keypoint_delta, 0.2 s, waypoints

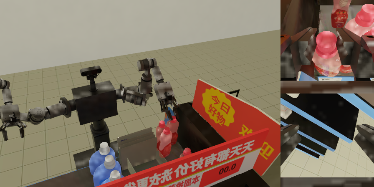R -730 908 861, 31 62 -72, -67 -40 -63, 74. L 185 766 888, 31 60 -74, -92 1 -38, 27. Base. Camera 973, 0 56 83, 100 0 0

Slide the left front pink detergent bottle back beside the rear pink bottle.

R500500500 L500493500524500511475500490 B500500500
